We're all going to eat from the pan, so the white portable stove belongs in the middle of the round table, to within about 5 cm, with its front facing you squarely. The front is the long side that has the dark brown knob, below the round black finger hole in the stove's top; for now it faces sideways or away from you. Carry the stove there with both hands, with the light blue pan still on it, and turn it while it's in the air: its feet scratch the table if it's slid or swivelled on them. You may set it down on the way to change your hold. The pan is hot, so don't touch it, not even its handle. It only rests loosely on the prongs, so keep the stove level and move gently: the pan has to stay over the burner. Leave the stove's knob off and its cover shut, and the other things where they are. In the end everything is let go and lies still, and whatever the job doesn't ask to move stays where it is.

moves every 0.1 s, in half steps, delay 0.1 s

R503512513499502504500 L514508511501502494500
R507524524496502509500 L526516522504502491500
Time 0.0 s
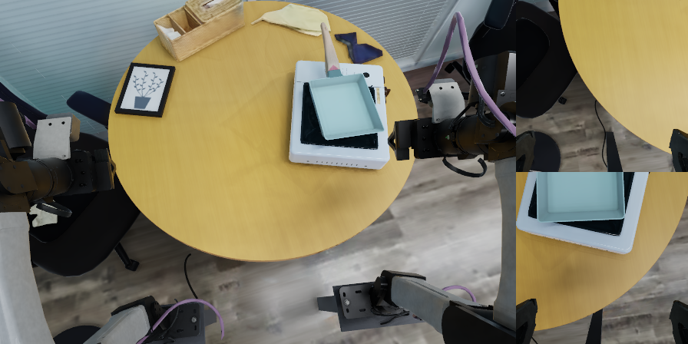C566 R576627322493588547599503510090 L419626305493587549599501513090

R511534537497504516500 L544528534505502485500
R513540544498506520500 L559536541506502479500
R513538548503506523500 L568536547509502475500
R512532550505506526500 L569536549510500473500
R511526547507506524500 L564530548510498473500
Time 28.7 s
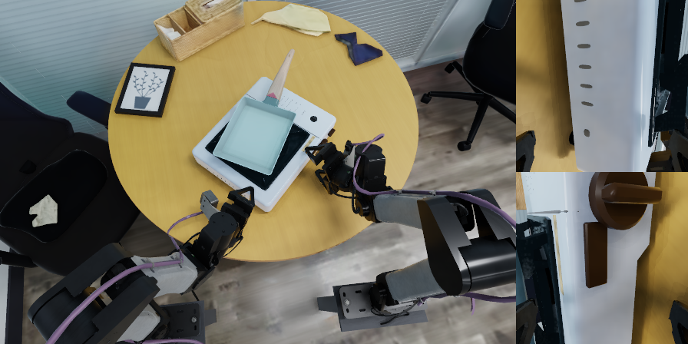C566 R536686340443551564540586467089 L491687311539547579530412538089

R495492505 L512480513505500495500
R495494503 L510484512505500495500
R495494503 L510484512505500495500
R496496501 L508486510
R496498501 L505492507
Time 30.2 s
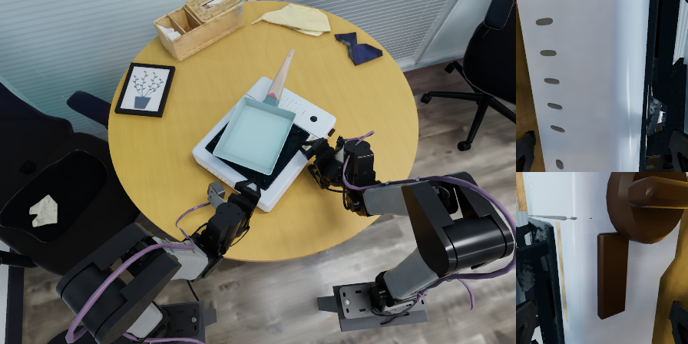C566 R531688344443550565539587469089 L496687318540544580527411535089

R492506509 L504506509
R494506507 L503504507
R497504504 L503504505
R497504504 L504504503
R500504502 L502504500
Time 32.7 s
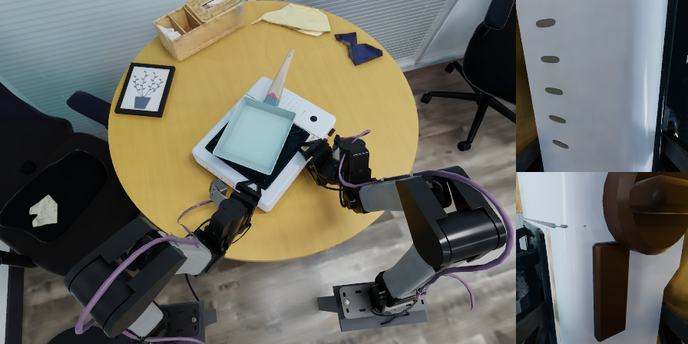C566 R530688346443551565540586467071 L496688319540547579529412538071

R494408527529498506490 L494450511513498505490
R493412531532498505490 L495454513515498505490
R493414531534498505490 L495456513517498506490
R491414531534498505490 L495456513517498506490
R493414531534498505490 L495456513517498506490
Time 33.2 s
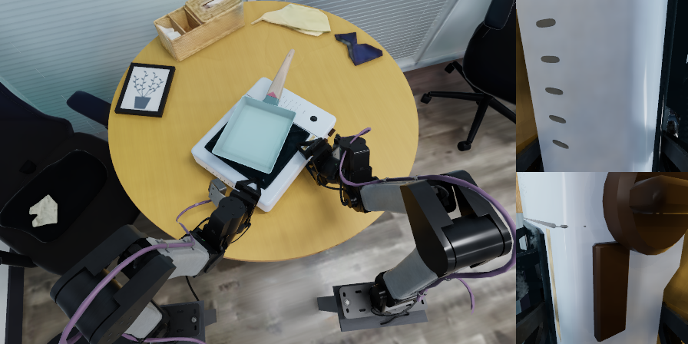C566 R530688345443552564539585466071 L496687319540548578529413539071

R493416531534498505490 L495458513517498506490
R493418531534498505490 L497460516517498506490
R491422533534498505490 L497462516517498506490
R491424533534498505490 L497466516517498506490
R491428535534498505490 L498468518517498506490
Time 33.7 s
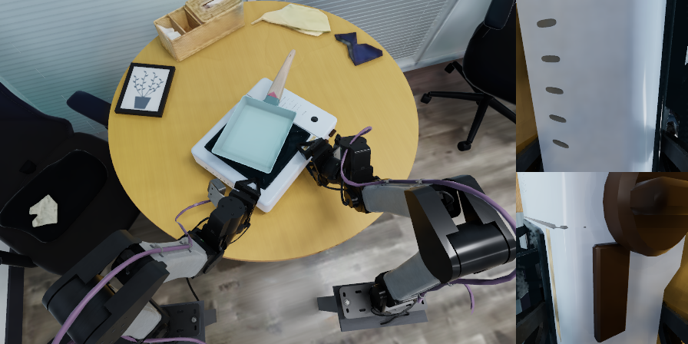C566 R530686344444553563539585464071 L495686318540548578528413540071

R491430535534498505490 L499472516517498506490
R491434535534498505490 L499474516515498505490
R491440533532498505490 L499480512511500504490
R494446529530498504490 L500484510509500504490
R495454525528498504490 L503490505506502501490
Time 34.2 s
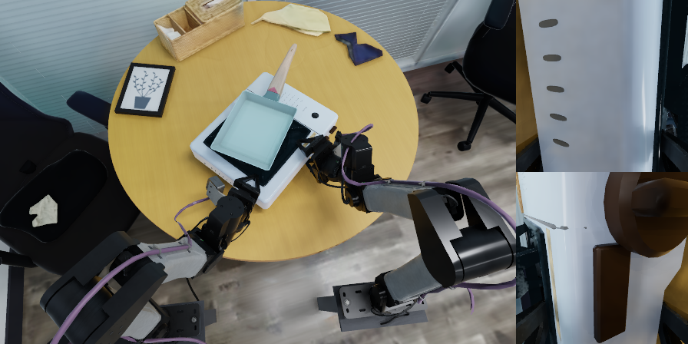C566 R529683346443550565538586468071 L495683320537544582529411535071

R495458523524498503490 L506494501
R495462522524498503490 L504498501
R496464520522498503490 L506500499
R496464520522498503490 L506500499
R496464520522498503490 L506500499
R494446521516502510490 L501470513504498491490
R489428524513508517490 L499442526506492479490
R488416530513514517490 L492428537508498479490
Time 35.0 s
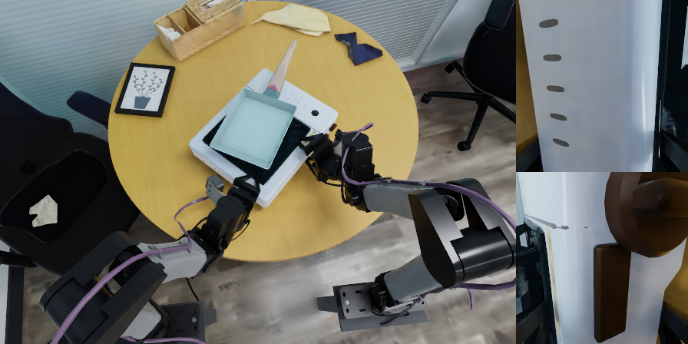C566 R529681346443549566538587469071 L494681321537543583529411534071

R485412534513520517490 L486420546508504479490
R487416542511528517490 L479420559509514477490
R487426544511536517490 L475424568507522477490
R490458547505544515490 L474444576503530476490
R492484547501548513490 L473462580499534477490
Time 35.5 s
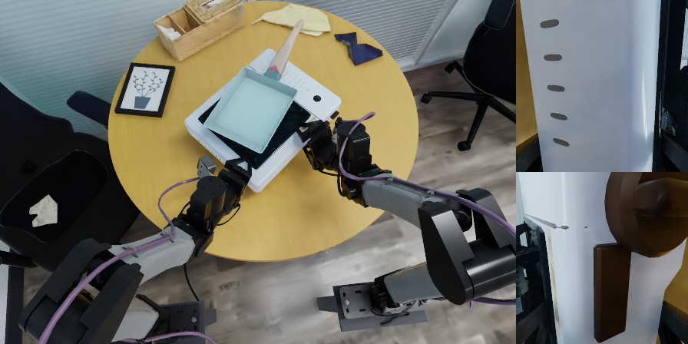C566 R526671352450545574534589469071 L489672331545539580533409525071

R497494542501542513490 L486472565497528477490
R499506543499544512490 L486472567497530477490
R496512540500546510490 L479468569497534477490
R496508538502544511490 L483462564499532475490
R497506542502548509490 L481454570501536476490
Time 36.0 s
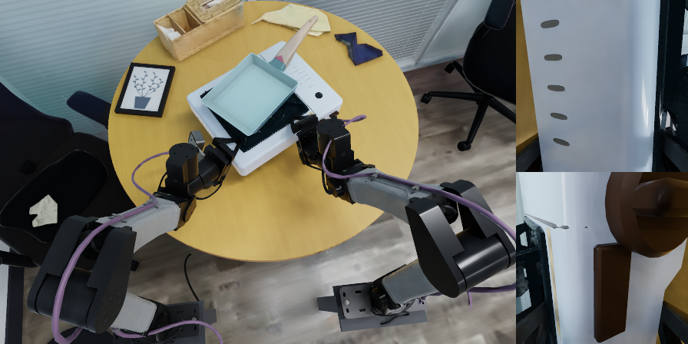C566 R523672357466547581528588461071 L482673344560540569537410521071

R497508542503552507490 L480448576501540474490
R502510539503550505490 L484446568501538474490
R503516535502552502490 L484446566499542473490
R502526529500554502490 L483448564496544473490
R508530522498548502490 L490452549494538472490
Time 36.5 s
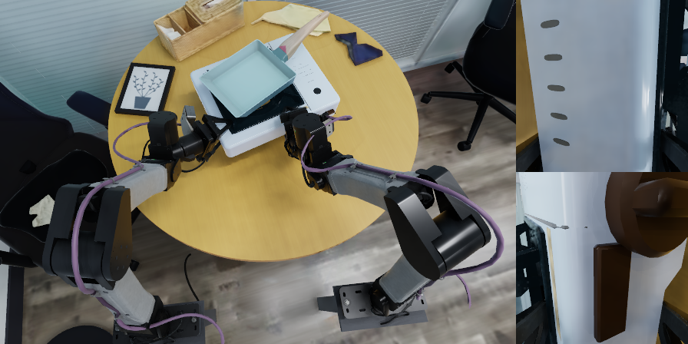C566 R519671364482546587520588458071 L476671358572540557540409512071

R508540520496548499490 L489456545490540469490
R507550514495550497490 L487460542486542468490
R507558516495552495490 L486466546485544466490
R508564512495550493490 L486470538483542464490
R512568501495544495490 L493476515481534463490
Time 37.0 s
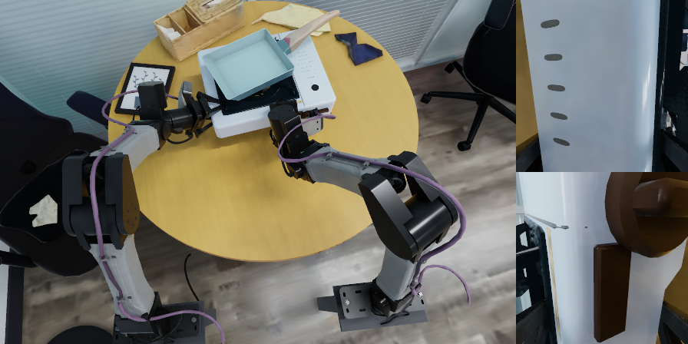C566 R515672371497545589512589456071 L472673373581540544542410504071

R518570493497538495490 L498480500480528461490
R526576483495532493490 L504486482482522461490
R533580478497530493490 L509488477483520462490
R537578477498528491490 L509486475485518462490
R542576476500528490490 L511482476486518460490
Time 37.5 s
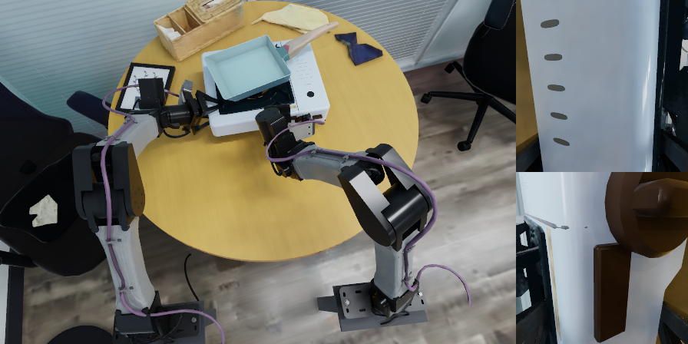C566 R513679372501548588509587452071 L470680376582541539543410505071

R544574476500528490490 L514482474486516460490
R546576475500526490490 L516484475486516460490
R545588469492524488490 L515502468477512463490
R545600462486522487490 L516518464470510465490
R544610456478518487490 L515532456460506467490
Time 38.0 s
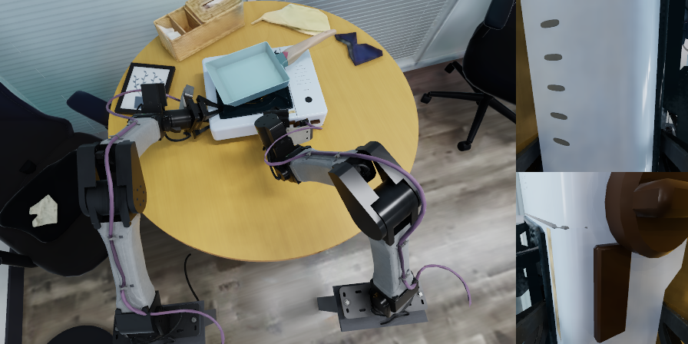C566 R512686372501549587509587451071 L469686376582542538543410506071

R543616450472514486490 L516542452453504472490
R542610447470512486490 L517546446446500474490
R541612443466510487490 L519554441441498478490
R541612443466510487490 L518554443441498478490
R541612443466510487490 L516552442441498478490
R539612443466510487490 L516552442441496478490
R539612443466510487490 L514552442441496478490
R537612442466510487490 L516552442441496478490
R537612442466510487490 L514552444441496478490
R533594452471508490490 L512544453451496482490
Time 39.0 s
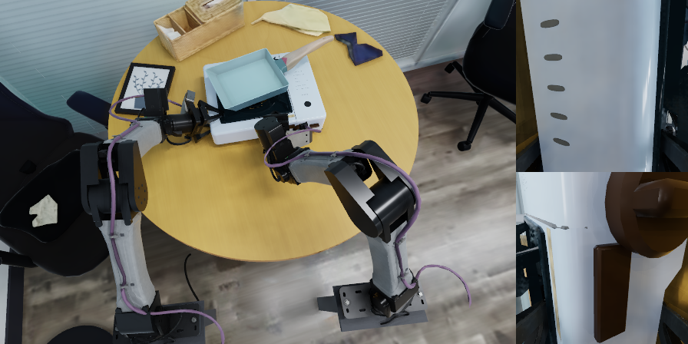C566 R512689371500550586509586450071 L469689375582543537543410508071

R529580459475508491490 L508536463460496486490
R525566466479508494490 L505528468466496487490
R525564466477508493490 L506526471464496486490
R521558470479506494490 L505522475469496490490
R520550474483506494490 L505520477473496490490
R517546475482506496490 L504516480475496491490
R515542479484506497490 L501514484479496494490
R514536481486506497490 L501512486483496494490
R512532484488504498490 L500510490485496495490
R509528486490504500490 L500508492487498495490
R509528486490504500490 L500508492487498495490
R509528486490504500490 L502508492487498495490
R509528486490504500490 L502508492487496495490
R509528486490504500490 L500508492487496495490
R509528486490504500490 L500508492487498495490
R509528486490504500490 L500508492487498495490
R509526486490504498490 L502508492487498495490
R509526486490504498490 L502508492489498496490
R509526486490504498490 L502506492489498496490
R509526486490504498490 L502508492489498496490
R509524486490504498490 L502506492489498496490
R509524488490504498490 L502506492489498496490
R509524488490504498490 L502506492489498496490
R509524488490504498490 L502506492489498496490
R509524488490504498490 L502506492489498496490
R509524488490504498490 L502506492490498498490
R509524488490504498490 L502506492490498498490
R509524488490504498490 L501506494490498498490
R509524488490504498490 L501506494490498498490
R509524488490504498490 L501506494490498498490
R509522488492504498490 L501506494490498498490
R508520489492504500490 L501506494490498498490
R508520489492504500490 L501504496493498496490
R506520489492504500490 L501504496493498496490
R506520489492504498490 L501504496493498496490
R499496506502500498490 L501496504504502501490
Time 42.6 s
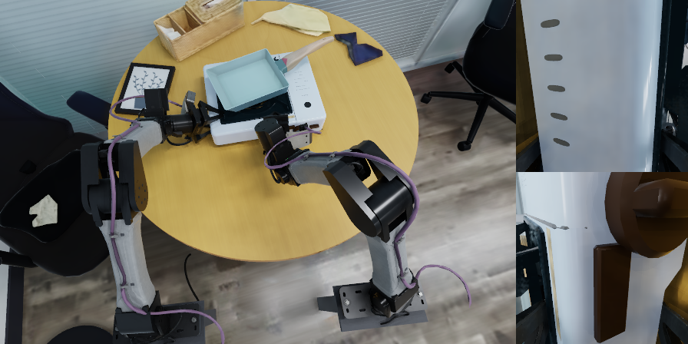C566 R512689371500550587509586450071 L469690374582543537544410508071

R489472524513496497490 L502486511515504505490
R489470524515496497490 L501486513517504506490
R489474522513496497490 L502486511517504506490
R489474522513496497490 L500488510515504505490
R489474522513496497490 L500488510515504505490
R489474522513496497490 L500488510515504505490
R489474522513496497490 L500488510515504505490
R489474522513496499490 L500488510515504505490
R496484511506498499490 L499490506505502503490
R500494500500498500490 L496492499498500500490
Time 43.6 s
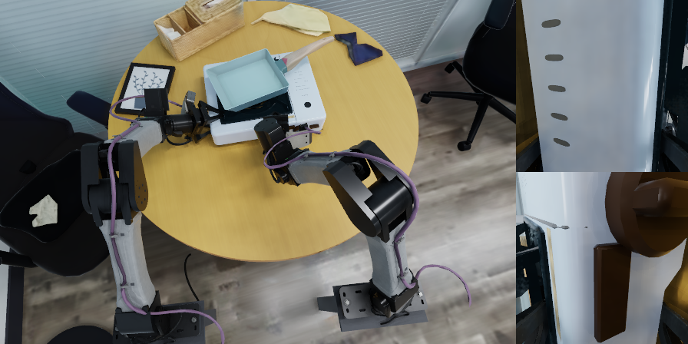C566 R512689371501550587509586450071 L469690375582543537544410508071

R500494502500498500514 L496492501498498500514
R500494502500498500508 L498492500500498500508
R500494502500498500507 L498492500500498500507
R497488505 L500490502
R497488505 L499490504508502502500
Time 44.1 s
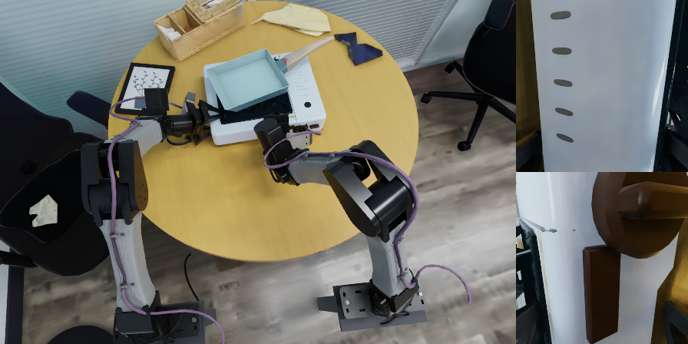C566 R513690370501551586507586449079 L469690374582544536542410513079

R497488505505496497500 L499490504510502502500
R497488505505496497500 L499490506510502502500
R497488505505496497500 L499490504510502502500
R497488505 L499490504508502502500
R497490504 L499490504508502502500
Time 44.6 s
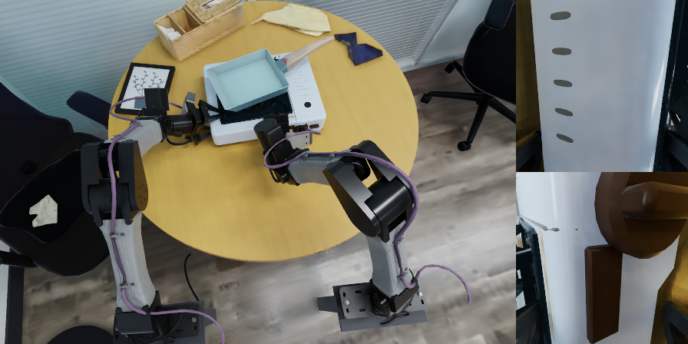C566 R513690370501551586510585449079 L469690374582544536543410512079

R497488504 L500492502
R497482493504500503511 L490478500504500501511
R500476482502500502511 L482464498504500499511
R501474474500502502506 L475458493504500499507
R503466468 L471460490
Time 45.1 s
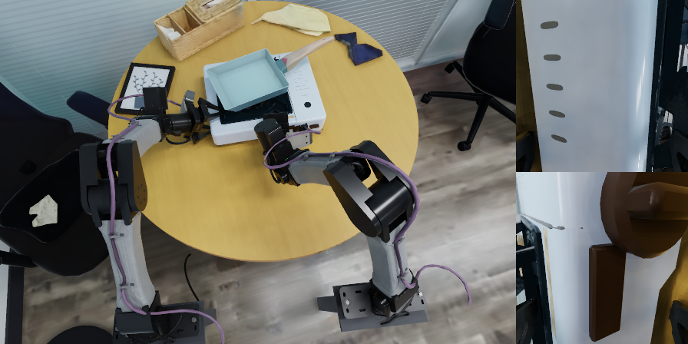C566 R513690369501551586511585449089 L468687375582544538544411508089

R502464464 L471468484
R507470458 L472478478495502497500
R510476451 L467482473493504494500
R513478448500506500500 L463478474495504495500
R514478444502508500500 L456474475497504495500
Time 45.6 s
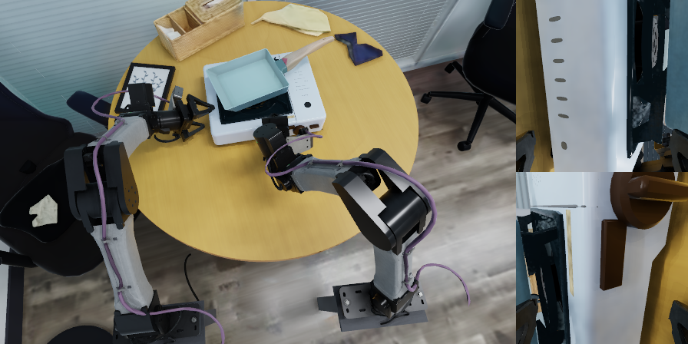C566 R512685362498551586511586450089 L460683373581544539545411507089

R514478444502508500500 L456468476499504496500
R514474444502508500500 L458464475499504494500
R515472448502508500500 L465464474499504494500
R517474459502508500500 L474468476497504493500
R515476466502508500500 L482470480497506493500
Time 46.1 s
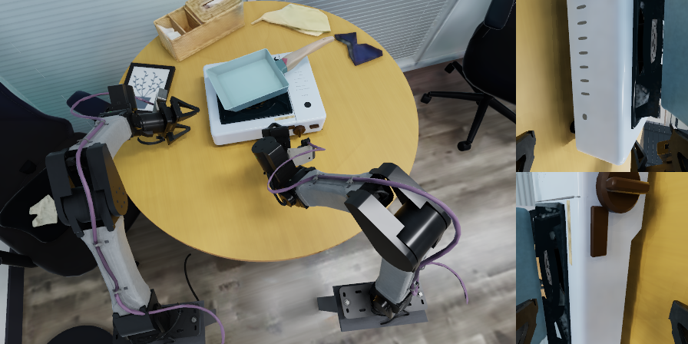C566 R511681353498550587511586451089 L450681370580544540545411508089

R516482471500508500500 L485472483497506493500
R516486473498508500500 L489474483497504493500
R516486475498506500500 L490478481495504493500
R515486477500506500500 L491480484495502493500
R513488476500506498500 L493476486495502493500
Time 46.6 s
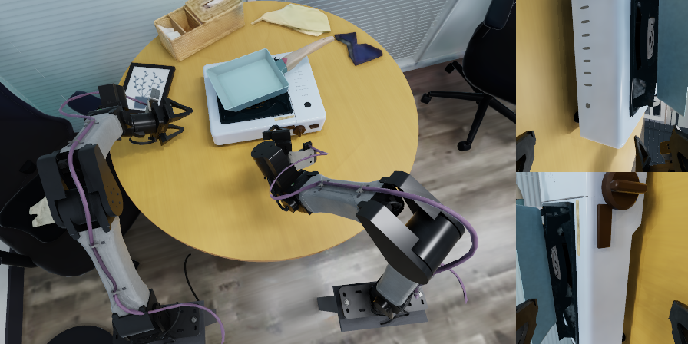C566 R512678350498550587510586451089 L447679368581545538546411508089

R513486476500506498500 L492476488495502493500
R512486480500506498500 L494476489495502493500
R514490482500508500500 L498478491497502493500
R515494487500508500500 L500482490495502493500
R515498489498506498500 L504482493497502493500
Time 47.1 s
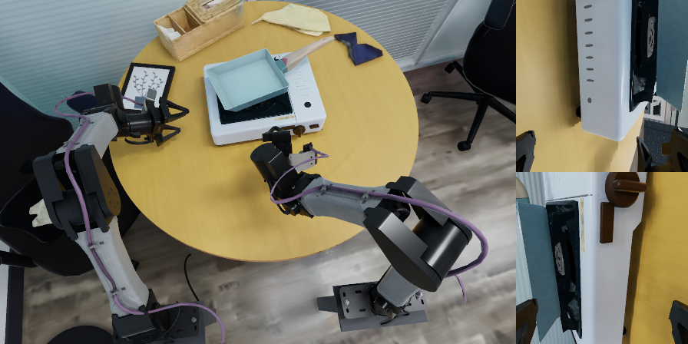C566 R512676348498549587510587451089 L445678367581545538546411509089

R514498491498506498500 L504482493497502493500
R514496491500506498500 L503482495497502493500
R512496492 L503482495497502493500
R508496493 L503482496499502494500
R504498499 L501490496
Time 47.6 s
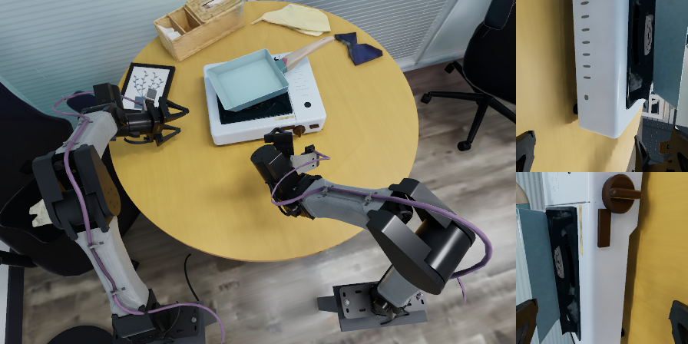C566 R513676346500550587510586451089 L446677367581545537545411509089

L501494496
L500496498
hold
hold
hold
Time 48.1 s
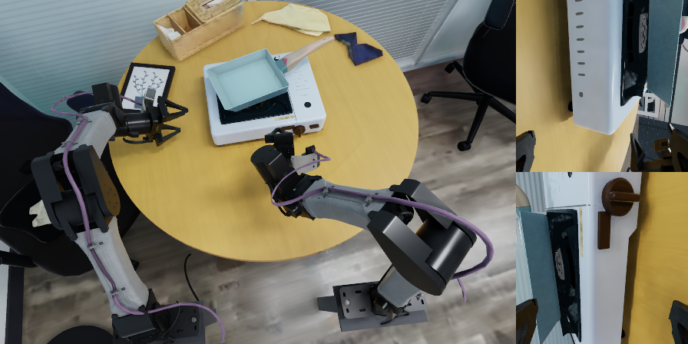C566 R513676346501549587510586451089 L446676366583543537543410509089

hold
hold
hold
hold
hold
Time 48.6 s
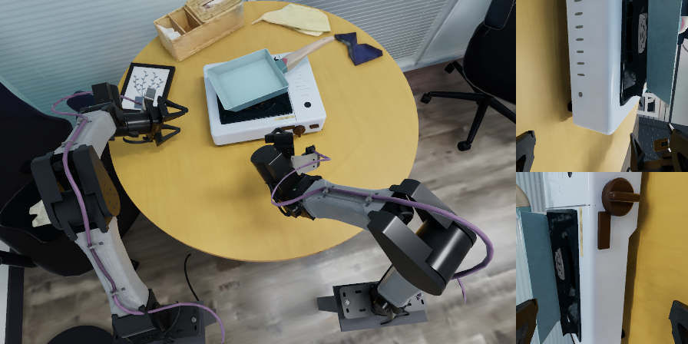C566 R513676346501549587510586451089 L446676366583543537543410509089

hold
hold
hold
hold
hold
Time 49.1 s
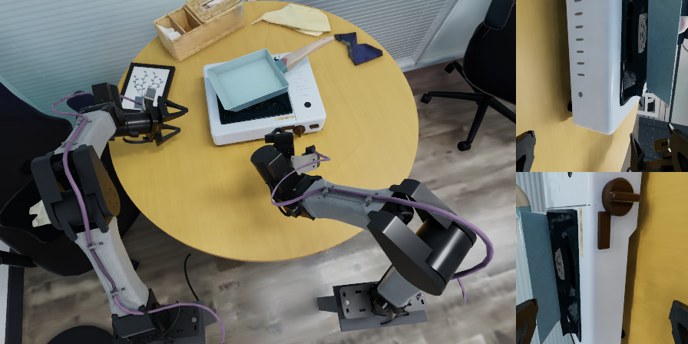C566 R513676346501549587510586451089 L446676366583543537543410509089

hold
hold
hold
hold
hold
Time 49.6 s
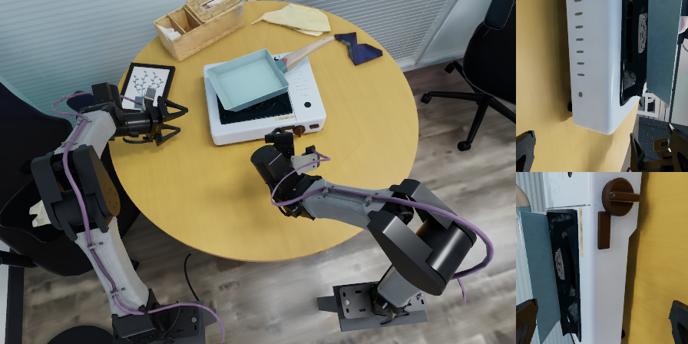C566 R513676346501549587510586451089 L446676366583543537543410509089

done
